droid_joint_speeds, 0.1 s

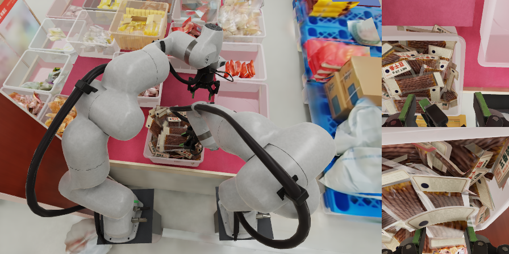R joints 15 -16 21 -168 97 149 50, 282 -19 178, 11 61 -78, -98 18 0, 51. L joints -23 23 -18 -94 3 102 -33, 455 -112 289, -24 11 -97, -13 -99 -8, 74. Camera -158 -46 1181, 45 -1 -89, -3 -100 0

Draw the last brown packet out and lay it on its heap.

[0.02, -0.01, -0.02, 0.01, -0.11, 0.01, 0.10, 0.21, 0.00, -0.02, 0.00, -0.05, 0.00, 0.05, -0.02, 0.00]
